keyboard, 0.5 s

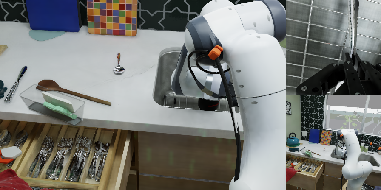R 240 937 1014, 0 100 0, 9 0 -100, 10. Camera 1002, 0 61 80, 100 0 0

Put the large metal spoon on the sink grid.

> x10
